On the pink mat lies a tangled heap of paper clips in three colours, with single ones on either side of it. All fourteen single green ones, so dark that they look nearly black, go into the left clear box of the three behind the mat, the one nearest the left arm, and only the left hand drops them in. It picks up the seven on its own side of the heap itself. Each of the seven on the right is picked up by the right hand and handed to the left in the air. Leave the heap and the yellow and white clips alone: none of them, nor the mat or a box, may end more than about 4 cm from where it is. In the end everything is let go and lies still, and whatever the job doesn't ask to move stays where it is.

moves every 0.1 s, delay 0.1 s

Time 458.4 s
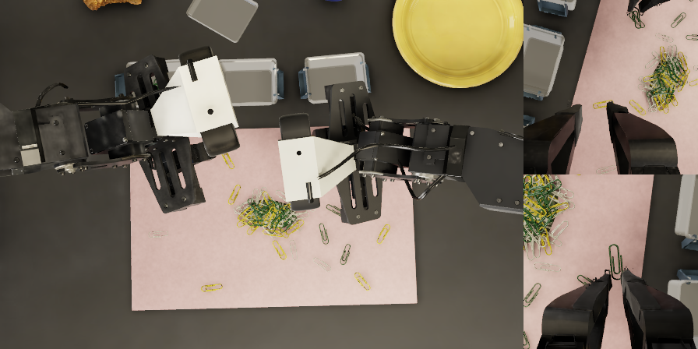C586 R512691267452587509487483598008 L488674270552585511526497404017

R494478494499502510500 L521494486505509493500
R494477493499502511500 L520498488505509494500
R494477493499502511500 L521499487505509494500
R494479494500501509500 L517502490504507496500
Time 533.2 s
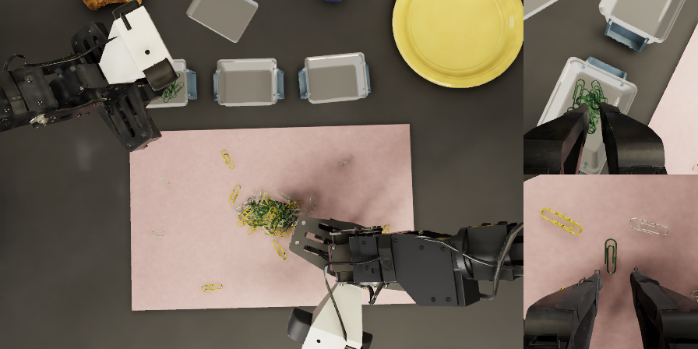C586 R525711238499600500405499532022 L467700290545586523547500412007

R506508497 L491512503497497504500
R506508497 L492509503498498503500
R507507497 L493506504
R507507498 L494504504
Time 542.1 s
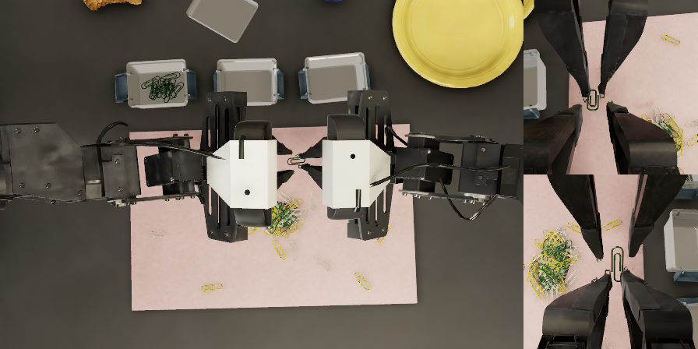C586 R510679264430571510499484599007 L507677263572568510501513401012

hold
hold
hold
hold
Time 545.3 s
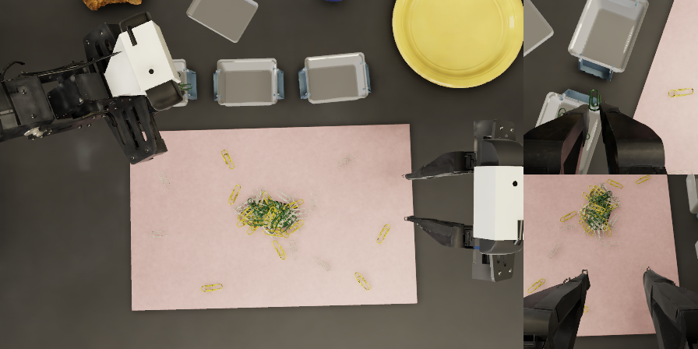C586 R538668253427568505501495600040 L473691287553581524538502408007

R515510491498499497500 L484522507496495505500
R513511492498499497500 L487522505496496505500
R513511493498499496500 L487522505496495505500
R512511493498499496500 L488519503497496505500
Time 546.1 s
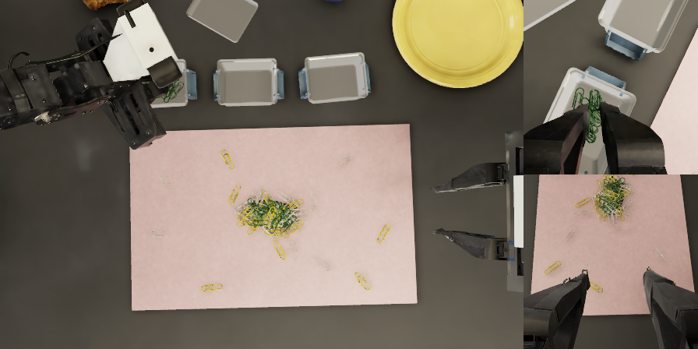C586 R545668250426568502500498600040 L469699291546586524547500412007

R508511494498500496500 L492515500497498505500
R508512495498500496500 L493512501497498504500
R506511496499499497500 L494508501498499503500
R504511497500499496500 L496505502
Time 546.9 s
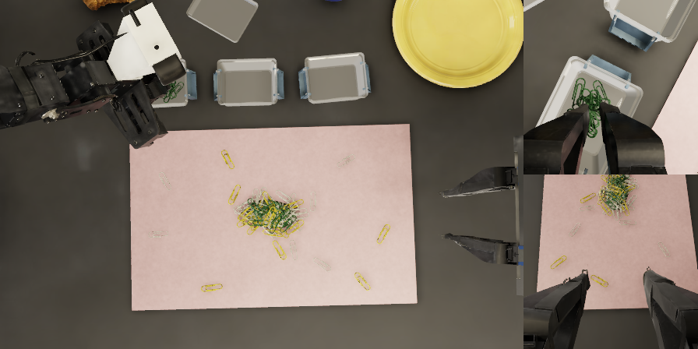C586 R547668249427568501500499600040 L467703291542588522549499413007

R502507499 L497502501
R501503499 L498502500
L498502500
hold
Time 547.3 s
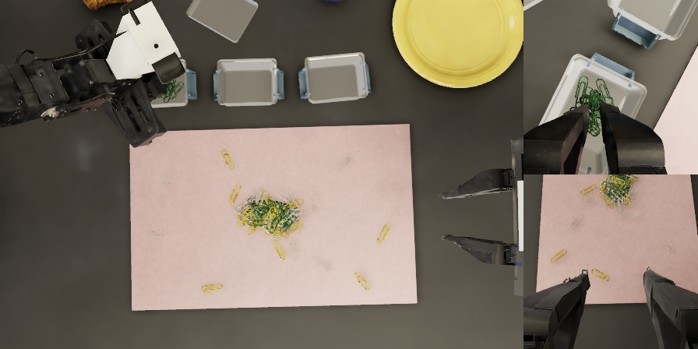C586 R548670248428570500500500600040 L467703291541589522549499413007

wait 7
L500501499500500500519
L500500500500500500519
L500494499501500498512
L500486499502500497500
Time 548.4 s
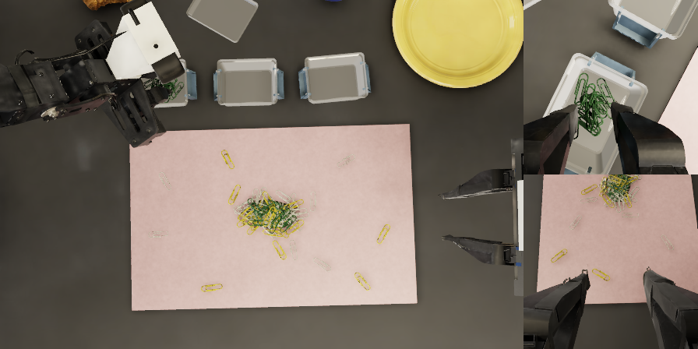C586 R548670248428570500500500600040 L467704291541589522549499413024

L499473496503501494500
L498463493504501493500
L494455484504503492500
L491452475504505492500
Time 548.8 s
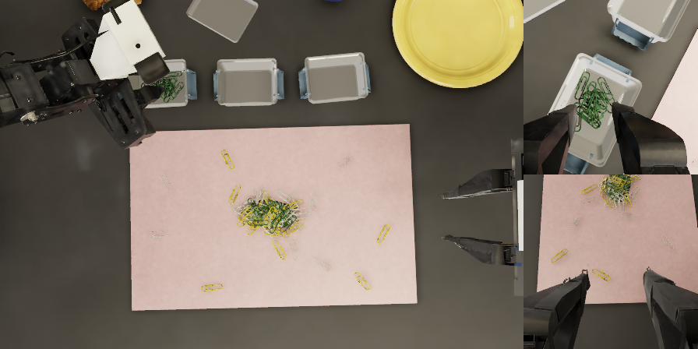C586 R548670248428570500500500600040 L465696290546585525549499413025

L487454466504508492500
L484459462503509493500
L484467462503510493500
L486477466502509495500
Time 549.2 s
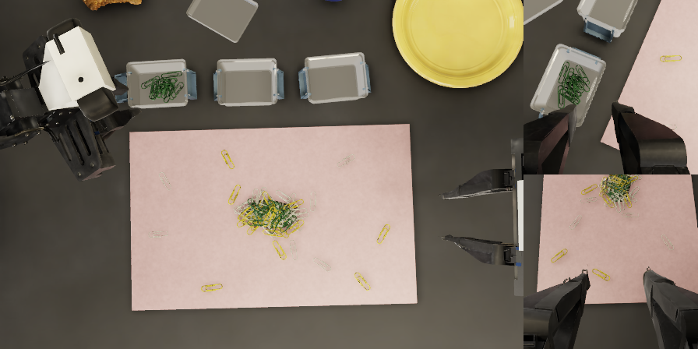C586 R548670248428570500500500600040 L461680280555580524542499409025

L489483471502508495500
L493490481501506497500
L494493484501505498500
L495494485501505497500
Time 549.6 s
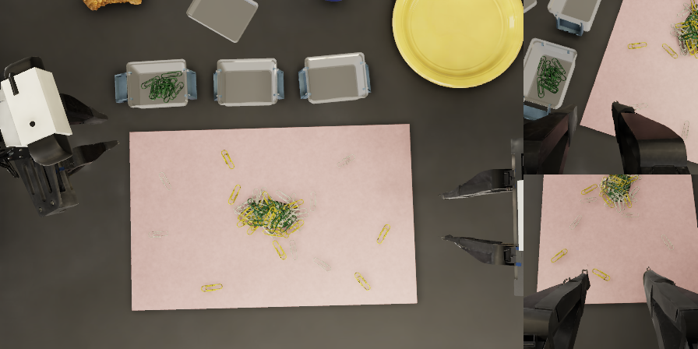C586 R548670248428570500500500600040 L457675271562576521534498406025

L495494485501505497500
L496495487501504497500
L497496490501503498500
L499497492
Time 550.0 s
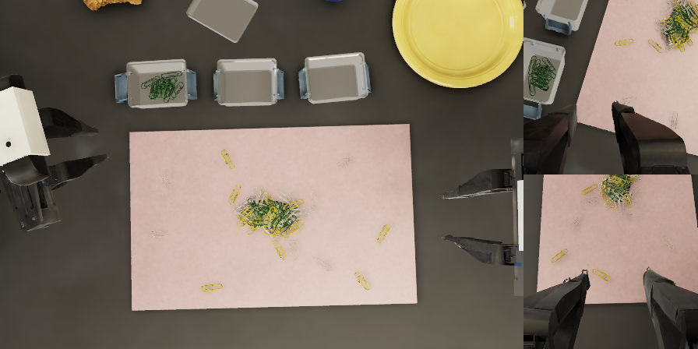C586 R548670248428570500500500600040 L455673267565573519530498405025

L499498492500503499500
L498498492501503498500
L498499491501503498500
L499498492501503498500
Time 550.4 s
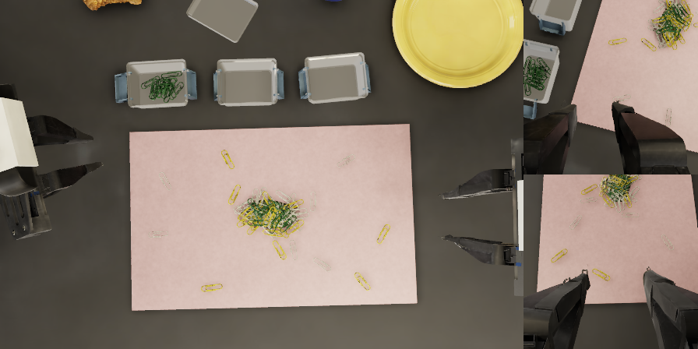C586 R548670248428570500500500600040 L454672265567572518528499404025

L500498495
L501499497
L502500498
L502500498
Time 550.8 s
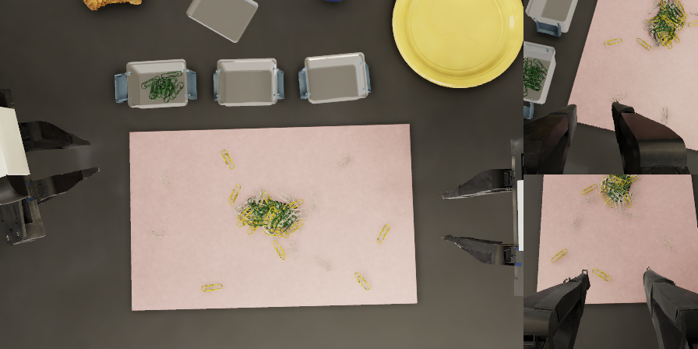C586 R548670248428570500500500600040 L453672264569571518526499404025

L502500498
L502499498
L502500498
hold
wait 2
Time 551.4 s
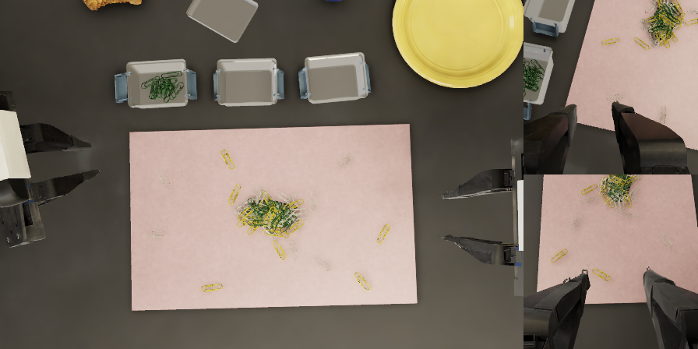C586 R548670248428570500500500600040 L453672263569571517525499403025

hold
hold
hold
hold
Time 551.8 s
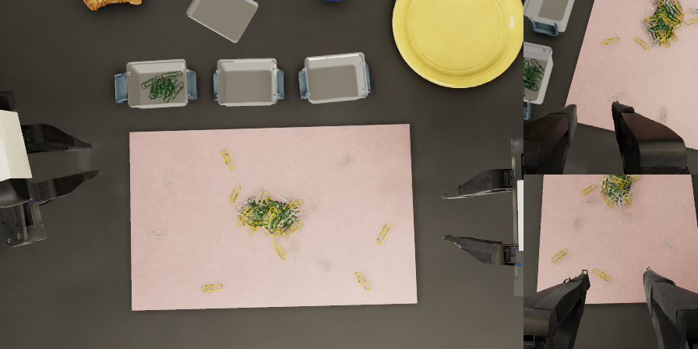C586 R548670248428570500500500600040 L453672263568571517525499403025

hold
hold
hold
hold
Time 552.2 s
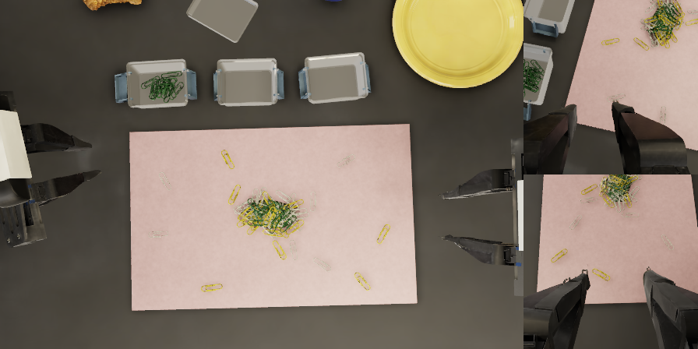C586 R548670248428570500500500600040 L453672263569571517525499403025

hold
hold
hold
hold
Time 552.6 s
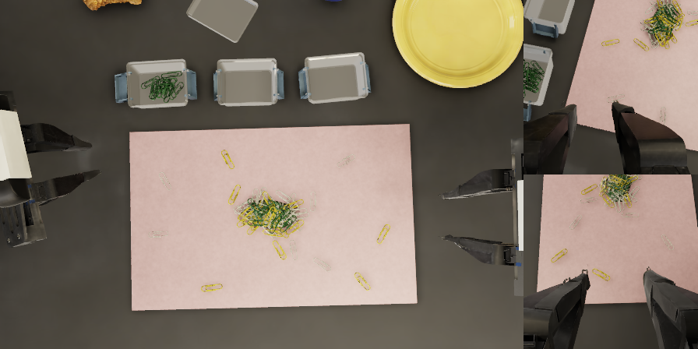C586 R548670248428570500500500600040 L454672263569571517525499403025

done
